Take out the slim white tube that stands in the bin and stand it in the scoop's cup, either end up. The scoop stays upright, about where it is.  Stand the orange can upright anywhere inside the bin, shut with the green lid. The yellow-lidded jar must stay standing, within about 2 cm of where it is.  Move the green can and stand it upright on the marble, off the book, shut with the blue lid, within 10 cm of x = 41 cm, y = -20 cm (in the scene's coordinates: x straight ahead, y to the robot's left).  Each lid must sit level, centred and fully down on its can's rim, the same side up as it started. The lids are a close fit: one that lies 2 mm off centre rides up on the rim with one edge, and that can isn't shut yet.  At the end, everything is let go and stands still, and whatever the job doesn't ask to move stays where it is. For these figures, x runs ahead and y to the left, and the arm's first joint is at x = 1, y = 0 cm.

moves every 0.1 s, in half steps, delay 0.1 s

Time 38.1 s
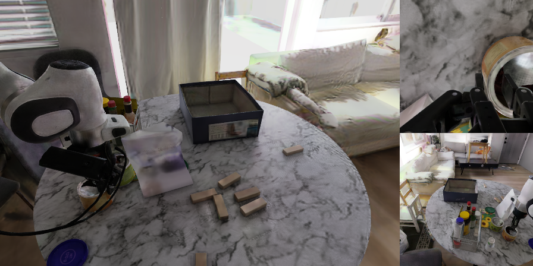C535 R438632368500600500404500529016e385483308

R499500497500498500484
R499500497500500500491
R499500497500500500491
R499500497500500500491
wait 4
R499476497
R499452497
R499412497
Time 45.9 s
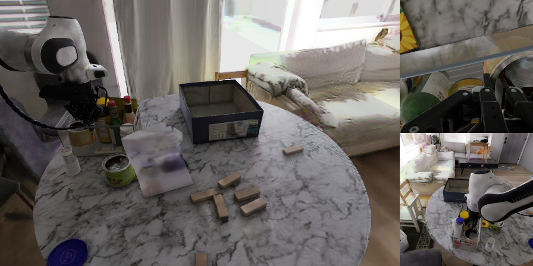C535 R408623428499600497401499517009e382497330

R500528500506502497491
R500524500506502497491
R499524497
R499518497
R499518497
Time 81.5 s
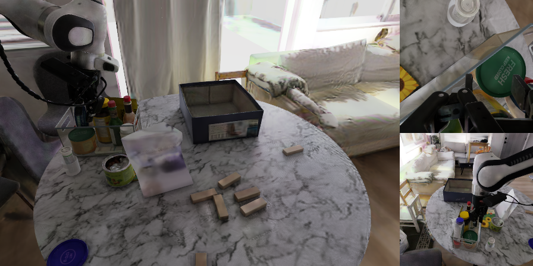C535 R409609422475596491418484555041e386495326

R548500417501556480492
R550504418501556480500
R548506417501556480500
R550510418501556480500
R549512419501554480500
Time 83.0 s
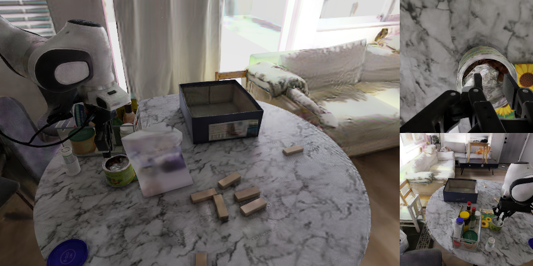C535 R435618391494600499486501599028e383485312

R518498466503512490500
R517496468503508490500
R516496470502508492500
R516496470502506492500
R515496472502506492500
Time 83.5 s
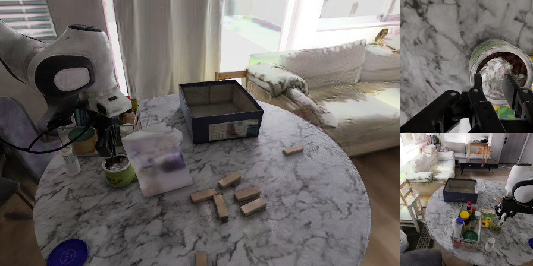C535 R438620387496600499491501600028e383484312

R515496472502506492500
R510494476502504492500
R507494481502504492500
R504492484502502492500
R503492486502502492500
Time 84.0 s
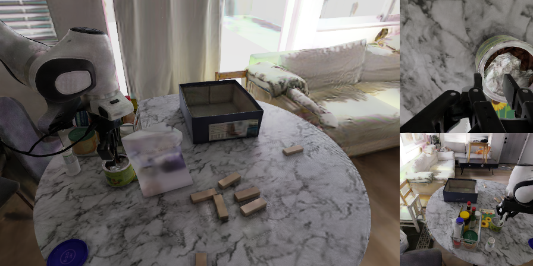C535 R440621385496600499493501600028e384484311

R503492486502502492500
R503492486502502492500
R501492485501502494500
R498492490
R498494495
hold
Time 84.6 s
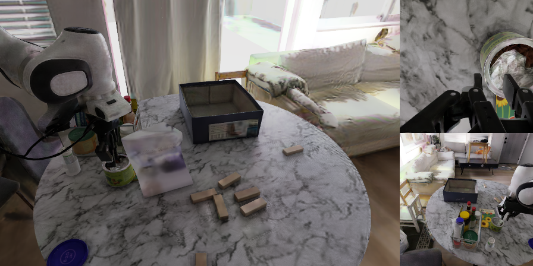C535 R441620383499600500494500600028e383483309

hold
R500502504
R501504503
R503504504
R504504502
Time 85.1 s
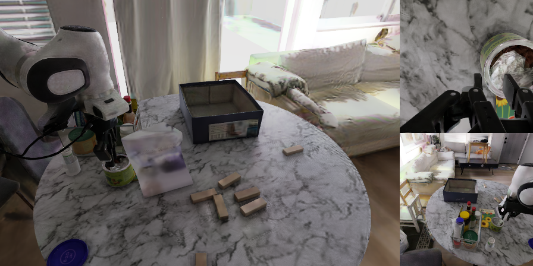C535 R440619383499600500494500600028e382483309

R504504502
R504504502
R503504504
R503504504
R502520505
R503534506
R503534506
R501536507
R501532507
R501528507
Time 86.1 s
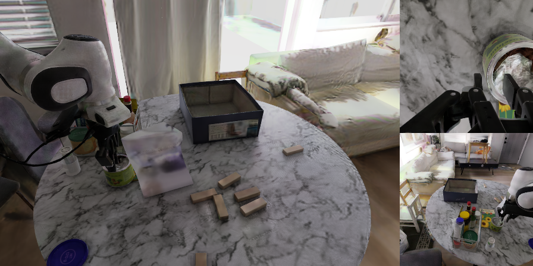C535 R440624383500600499494501600028e384485311

R500520509
R501516507
R499516506
R499516506
R497518505
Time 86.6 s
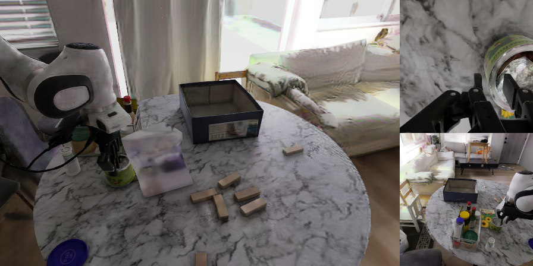C535 R440628382500600499494501600028e385486314

R495518504
R495512504
R496506507
R496502507
R496500507
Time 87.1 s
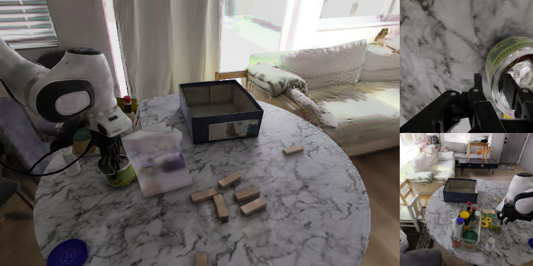C535 R441630382500600499494501600028e386487315

R496500507
R496500507
R496500507
R497500505
hold
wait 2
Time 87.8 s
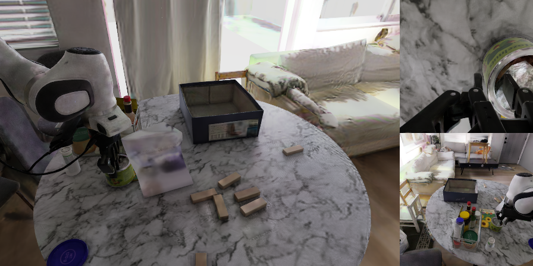C535 R440630383500600499494501600028e386487315

hold
hold
R501500498500500500472
R501500498500500500472
R501500498500500500474
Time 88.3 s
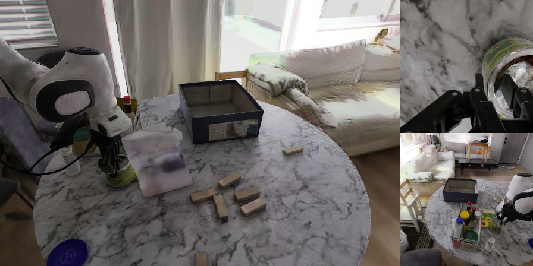C535 R440630383499600499494500600021e386487315

R501500498500500500484
R500500500500500500491
R498500499500500500491
R498500499500500500491
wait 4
R497480494
R495458488
R485458460500496500491
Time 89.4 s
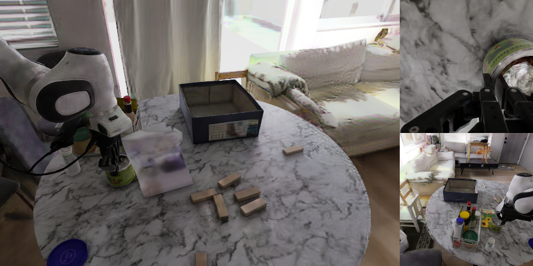C535 R440630383499600500494500600009e386487314

R473462430500494500491
R466470410498492499491
R462476395498490499491
R464480391501488498491
R468480389501486498491
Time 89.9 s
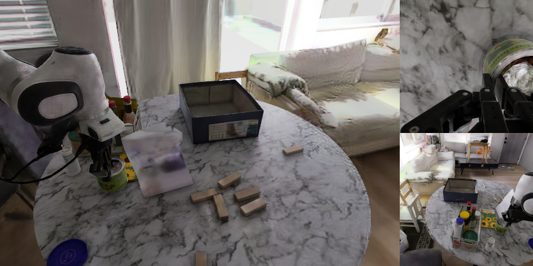C535 R437628373498600499490500600009e383483308

R475480410502488496491
R484480410502488496491
R490480407502486496491
R495482396502484496491
R498482413502488496491
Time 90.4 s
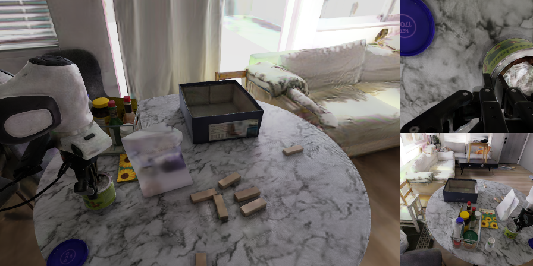C535 R433628358498600499483500599009e379479300

R509482412502486496491
R520482414500484496491
R533484407500482496491
R528486424500486496491
R538486432502486496491
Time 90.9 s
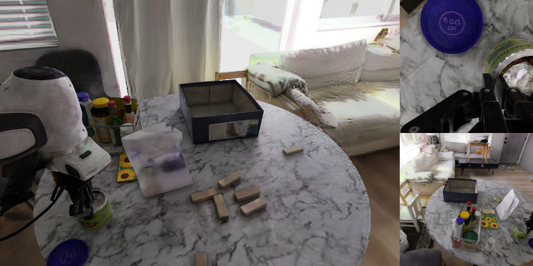C535 R437627343498600499475500597009e378477293

R547486436502486496491
R560488432502484496491
R551488445502488496491
R560488450502488496491
R568490456501488498491
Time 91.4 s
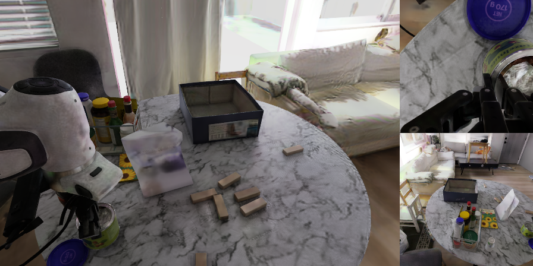C535 R446627331499600500467500594009e379477291

R579494456501488498491
R569498464500492500491
R565502466499494502491
R557506473
R553506476
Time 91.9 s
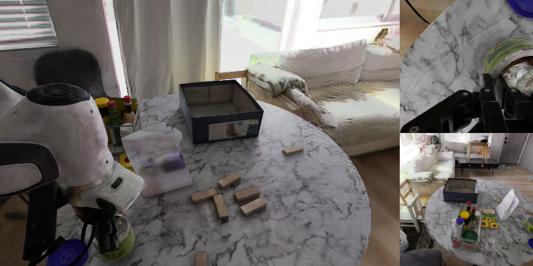C535 R457626324501600501462500592009e383478291

R545504478
R531512484
R519516490
R510520494
R509520496
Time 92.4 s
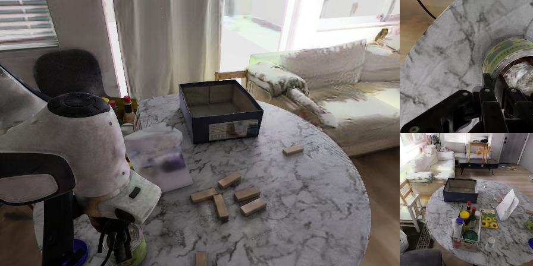C535 R463628321500600501461500592009e387480294

R508512497
R510512498
R511512501
R511514501
R510510503
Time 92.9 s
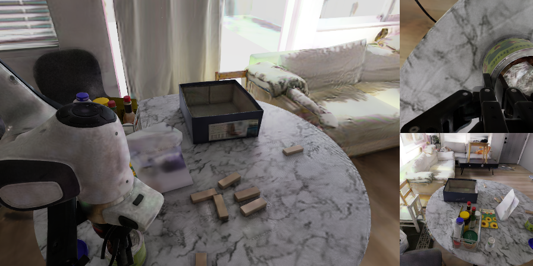C535 R463632320499600500461500592009e389481296

R508506502
R508502502
R508502502
R508502502
R506502501
R506502501
R504502500
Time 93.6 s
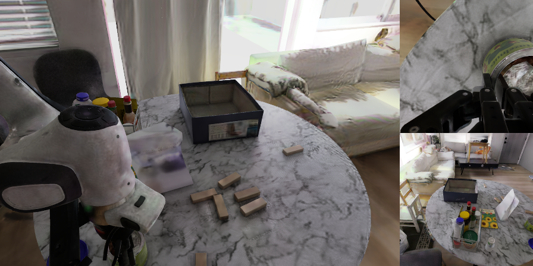C535 R464632320499600500461500592009e390482296

hold
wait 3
R500502500498498499519
R498502499498498499519
R498502499500498500519
R498500499500498500510
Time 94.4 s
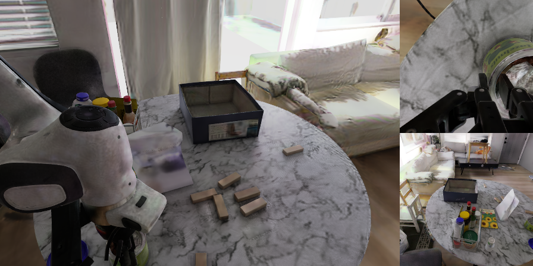C535 R465633320500600500461500592023e391482297

R500496500
R499494502
R499494502
R499494502
R499494502
R499494502
R497494501
R497496501
R498470499
R496448498
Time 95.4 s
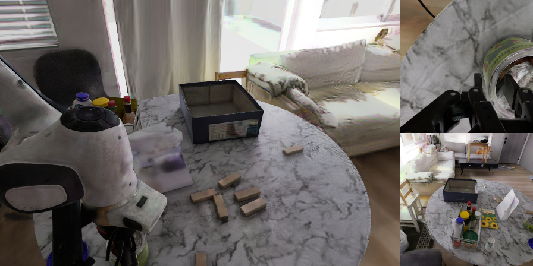C535 R465633321500600500460500592028e391482297

R467454508499500502540
R436468514499502502540
R423486514498504504540
R404504520496504503540
R399512526496504503539
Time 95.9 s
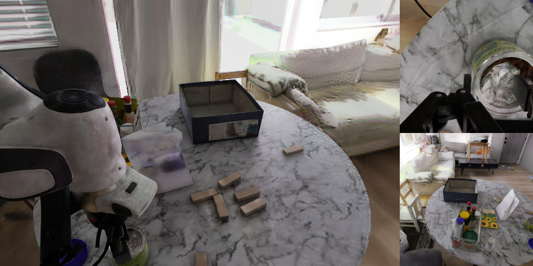C535 R460627323500600501459499591054e385479293

R397516530497504501529
R420514524498504499520
R425524522499504497511
R429534519
R429542519
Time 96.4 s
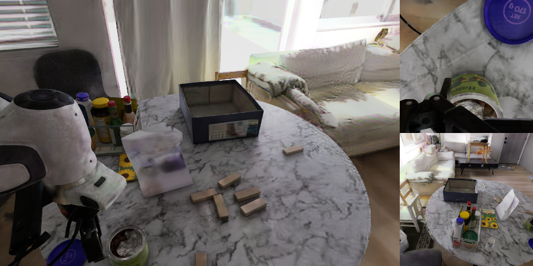C535 R445631329499600500459500591088e381477292

R437542517
R452546514
R466548509
R476548508
R481544506
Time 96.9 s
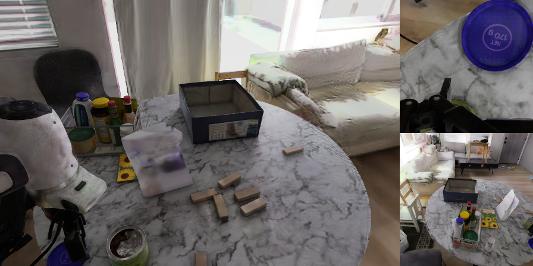C535 R436636331500600500459500591088e381478295

R484540505
R487530502
R492528503
R496528500
R498530499
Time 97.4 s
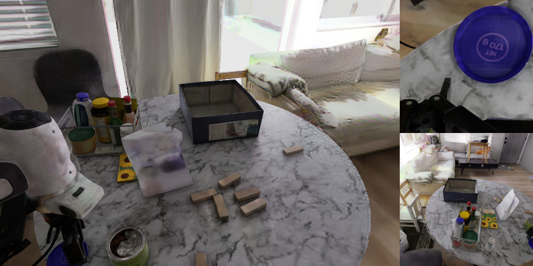C535 R433641332500600500460500592088e384480300

R498532499
R501528498
R502524496
R504518497
R505514498
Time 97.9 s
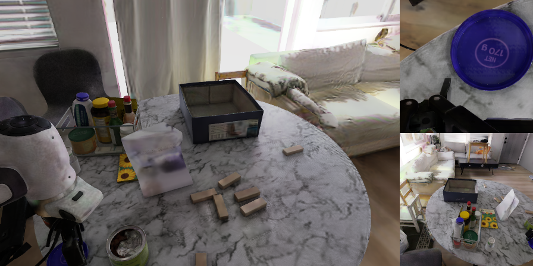C535 R433644332500600500460500592088e386482302

R505512498
R504512500
R504512500
R503510499
R503506499
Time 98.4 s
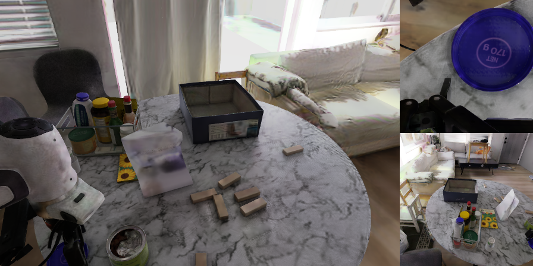C535 R433645332500600500460500592088e387482303

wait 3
R497496501
R498496499
R498496499
R498496499
R498496499
R498496499
R490502497
R485506494
R476506490
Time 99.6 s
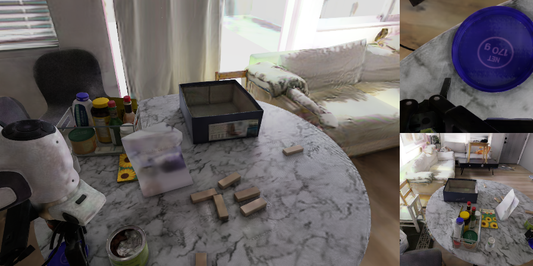C535 R433646332500600500461500592088e388483304

R471508487
R477506488
R478502486
R480500487
R480500487
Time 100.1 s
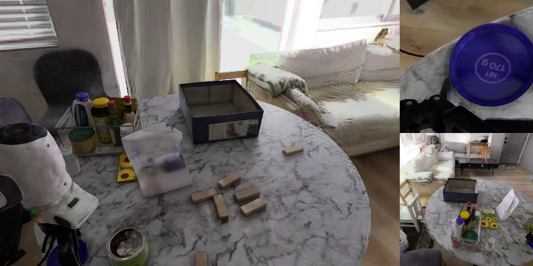C535 R430647331500600499460500592088e388483304

R477498488
R477496488
R477496488
R482494491
R489494492
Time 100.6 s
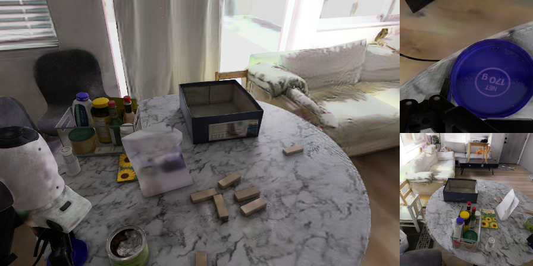C535 R426648330500600499460501592088e387483304

R492494494
R494494495
R494494495
R496494495
R496494495
R496494498
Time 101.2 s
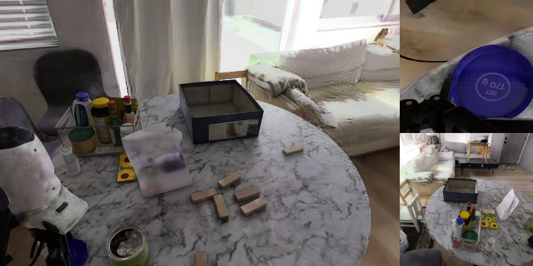C535 R425647329500600499461501592088e387482304

R498496499
hold
hold
hold
hold
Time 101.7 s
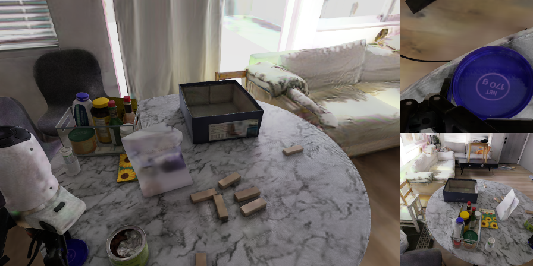C535 R425647329500600500461500592088e386482303

R500502500500500500460
R500502500500500500460
R500502500500500500460
R500504500500500500460
R500504500500500500460
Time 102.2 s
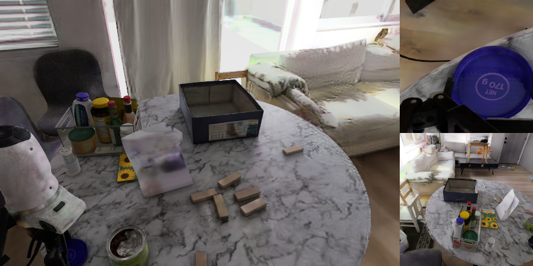C535 R425647329500600500460500592082e386482303

R501504498500500500460
hold
hold
hold
hold
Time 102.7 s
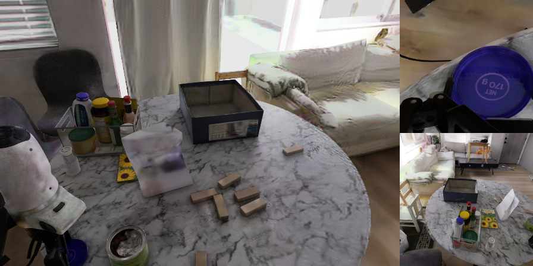C535 R425647329500600500461500592082e385481302

R502480501
R504456500
R520418501
R528384503503500504490
R550368503504502505490
R571364503508504506490
R583394500508504506490
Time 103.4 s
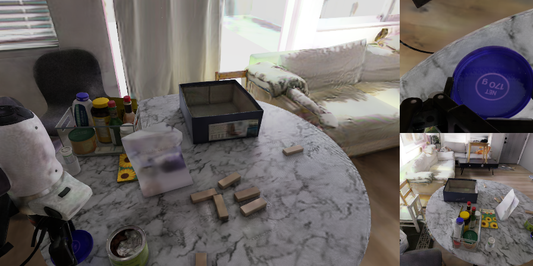C535 R432634328500600501459499591082e379477292

R590428495506502505490
R590456492504500505490
R591482493503500506490
R590496495503498508490
R586506495500498509490
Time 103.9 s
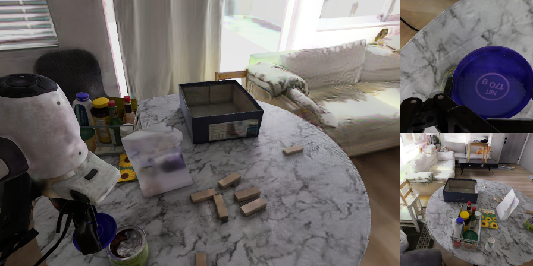C535 R448622328500600508461493592082e375475285

R565510496498498508490
R553518498496500507490
R543522500497500505490
R536524501497500505490
R531520500
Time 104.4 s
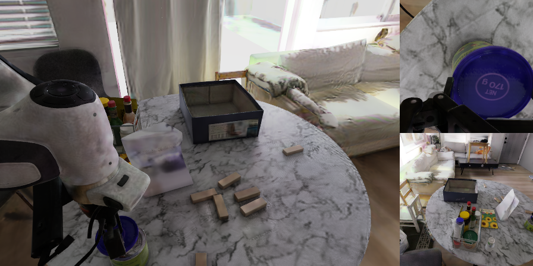C535 R458624328498600509461491591082e382478291

R524518501
R517518502
R512518502
R510514503
R510514503
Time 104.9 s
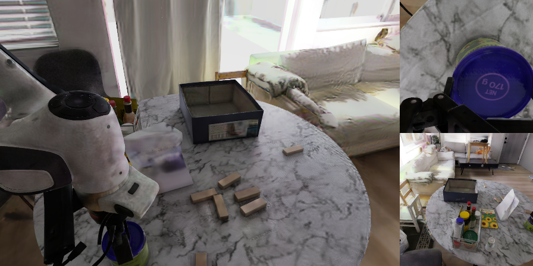C535 R460628327497600508461492592082e386480295

R507514504
R509512505
R510506503
R510502503
R512500504
